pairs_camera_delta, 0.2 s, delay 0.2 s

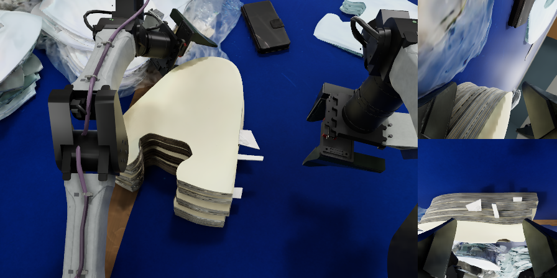R 180 0 642, -14 47 87, -21 85 -49, 87. L -17 -182 864, 75 -4 66, 45 -70 -56, 87. Camera 711, -2 -50 -86

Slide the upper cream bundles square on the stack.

R: rotation rx=-0.1 ry=+0.0 rz=+0.0 grip=+1 | L: position x=+12 y=-2 z=-29 rotation rx=+2.6 ry=+0.5 rz=+0.6 grip=+1
